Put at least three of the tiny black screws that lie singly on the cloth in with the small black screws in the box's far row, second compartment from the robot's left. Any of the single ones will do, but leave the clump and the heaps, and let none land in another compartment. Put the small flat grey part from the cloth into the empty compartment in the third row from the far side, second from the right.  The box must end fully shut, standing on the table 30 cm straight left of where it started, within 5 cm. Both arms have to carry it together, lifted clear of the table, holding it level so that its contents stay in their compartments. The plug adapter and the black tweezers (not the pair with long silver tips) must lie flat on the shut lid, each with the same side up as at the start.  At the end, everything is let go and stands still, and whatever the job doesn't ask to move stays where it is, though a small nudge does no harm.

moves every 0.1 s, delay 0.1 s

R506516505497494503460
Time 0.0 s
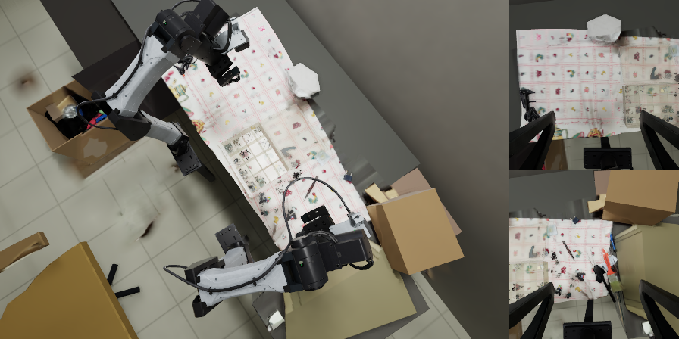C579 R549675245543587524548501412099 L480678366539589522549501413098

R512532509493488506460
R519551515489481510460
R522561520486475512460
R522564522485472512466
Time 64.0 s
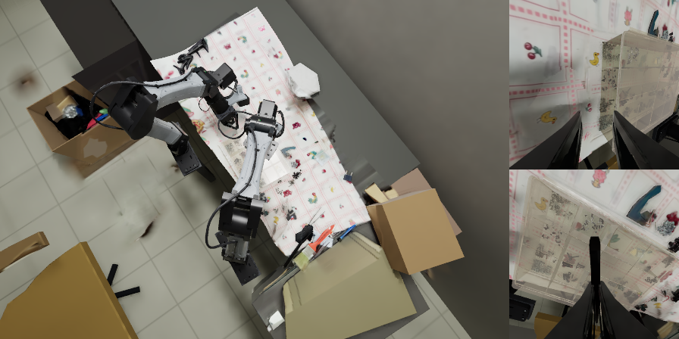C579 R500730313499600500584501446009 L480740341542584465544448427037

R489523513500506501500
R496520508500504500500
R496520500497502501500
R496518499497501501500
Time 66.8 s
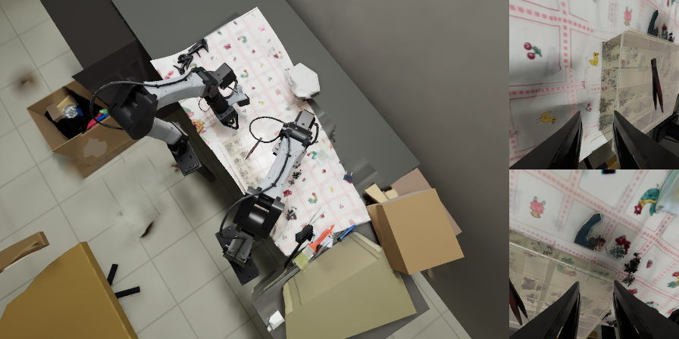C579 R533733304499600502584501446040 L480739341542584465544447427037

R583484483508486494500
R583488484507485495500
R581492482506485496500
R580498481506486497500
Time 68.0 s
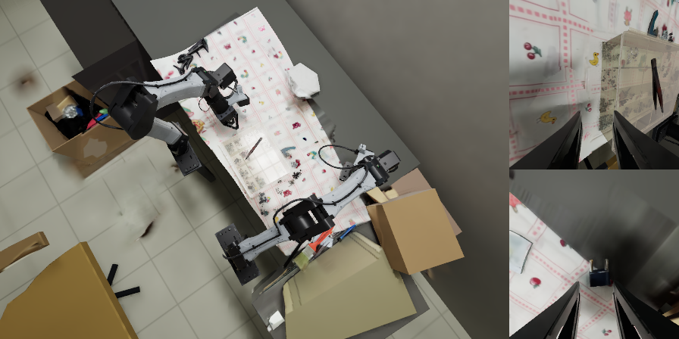C579 R587746292505599515594500465040 L480739341542584465544447427037

R501507495
R502503496
R502501496
R502501496
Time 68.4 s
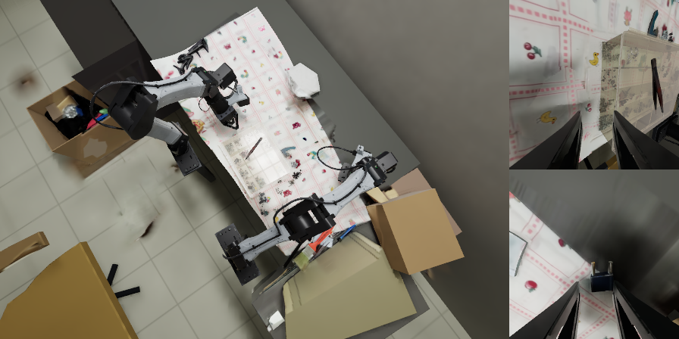C579 R586748292505599515594501465040 L480739341542584465544447427037

R503501496
R503501496
R502500496
R501500498
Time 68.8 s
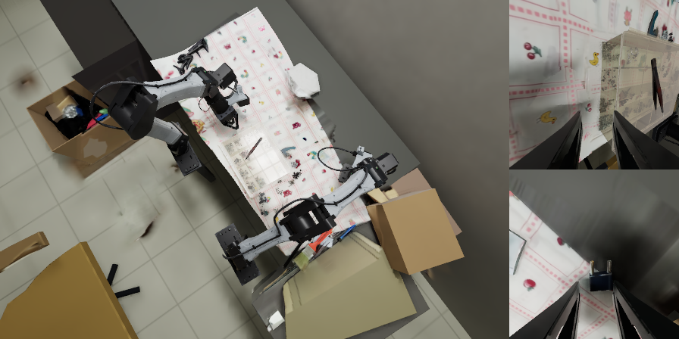C579 R587748291504599516594502465040 L480739341542584465544447427037

hold
hold
hold
R502502501500497500500
R505504501500494500500
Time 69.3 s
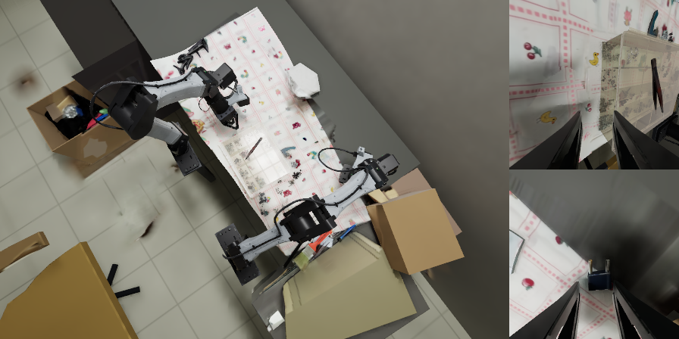C579 R587749291503599516594502467040 L480739341542584465544447427037

R505506501500495499500
R506505502500497498500
R505499502
R504499502
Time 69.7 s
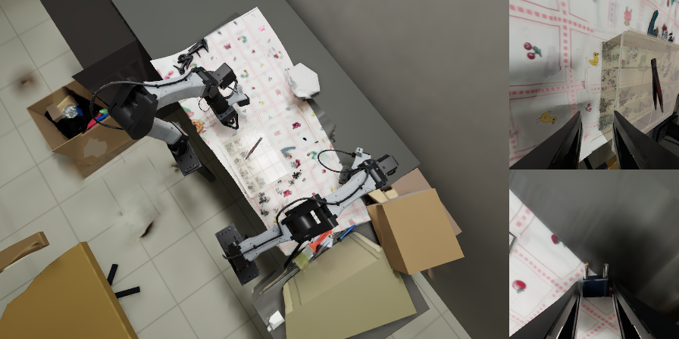C579 R587751291502599516595502470040 L480739341542584465544447427037

R504499501
R504499501
R504499502
R503499502
R503499501
R503499501
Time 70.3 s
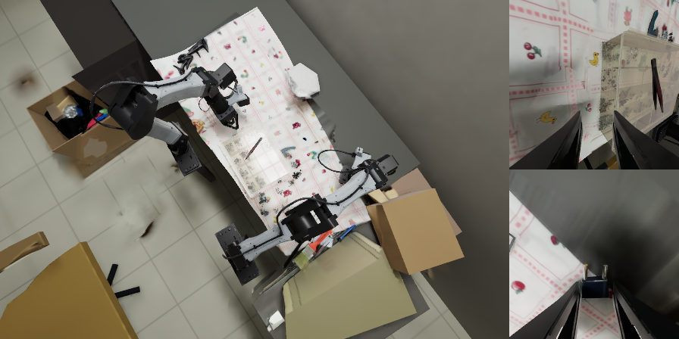C579 R587751291503599516595502470040 L480739341542584465544447427037

R502499501
hold
hold
hold
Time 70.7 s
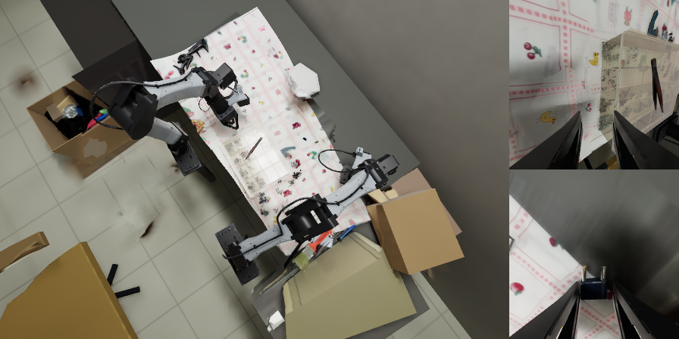C579 R588751291503599516595502470040 L480739341542584465544447427037

R499499500500500500495
R498499501500500500495
R498499501500500500495
R498499500500500500495
R498499500500500500495
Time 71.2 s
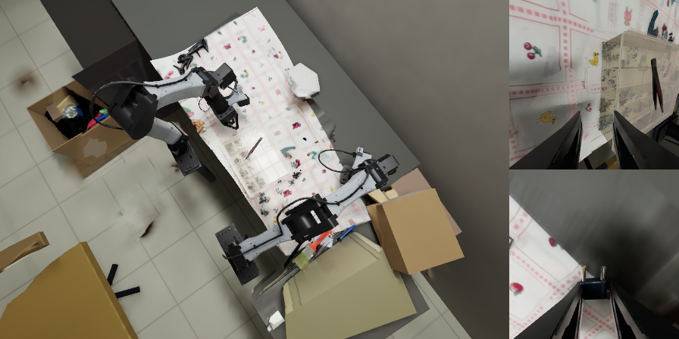C579 R588751291504599516595502470032 L480739341542584465544447427037

R498499500500500500495
R497499499500500500495
R498499499500500500495
R497499498500500501495
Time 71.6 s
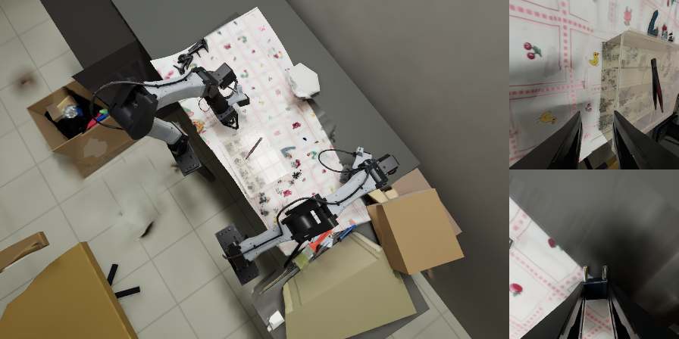C579 R588751291504599517595501470028 L480739341542584465544447427037

R497499498500500501495
R497490499500500501508
R497481499
R499467500
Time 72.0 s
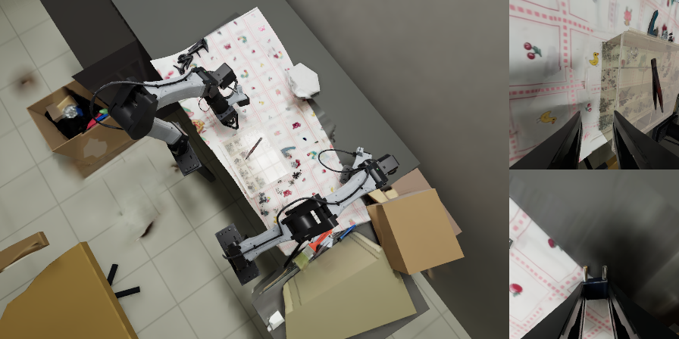C579 R586750290500599514595504470028 L480739341542584465544447427037

R504454503
R500445508504498494500
R490445508504496494500
R461453507503492496500
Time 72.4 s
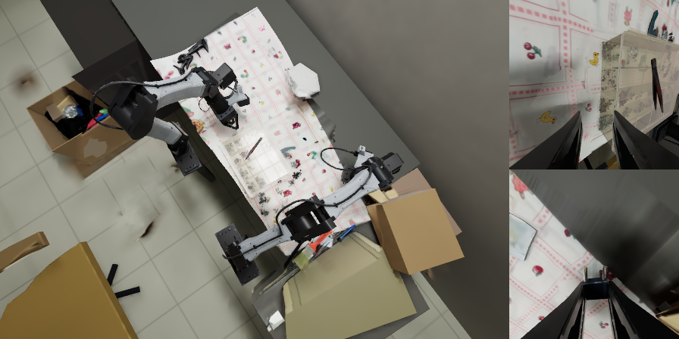C579 R585741290500599514595504470028 L480739341542584465544447427037

R437459510503488496500
R422471513503485496500
R419479512503485497500
R419486508502485498500
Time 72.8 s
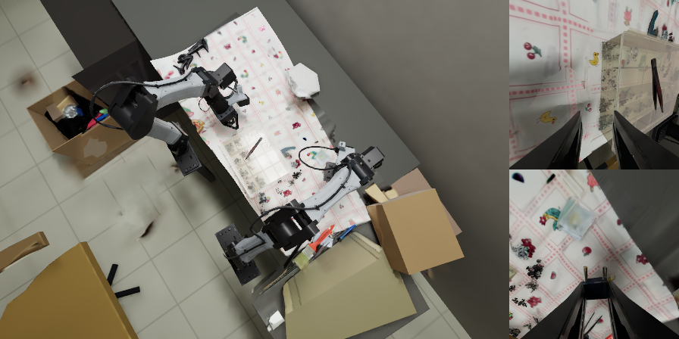C579 R558733292499599515599503486028 L480739341542584465544447427037

R421489507502486499500
R422489508502487498500
R422489508502488498500
R422489508502488499500
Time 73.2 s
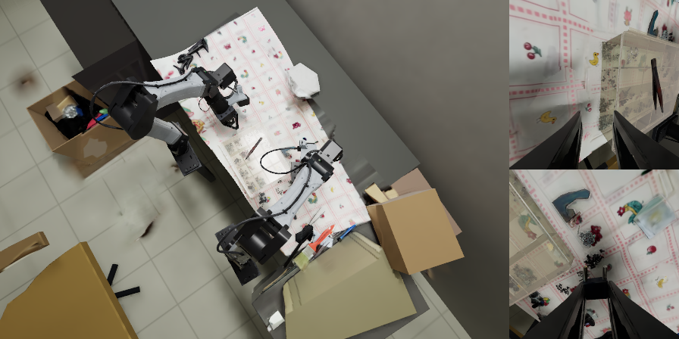C579 R533733293496599515600503503028 L480739341542584465544447427037

R423489507502489499500
R436494507503492499500
R448499506503495499500
R472506503
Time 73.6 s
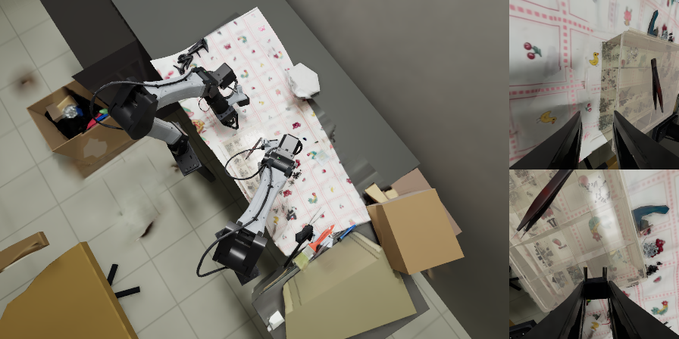C579 R508733295494599515598503519028 L480739341542584465544447427037

R488510502
R498507501501503499500
R499504502
R499502502
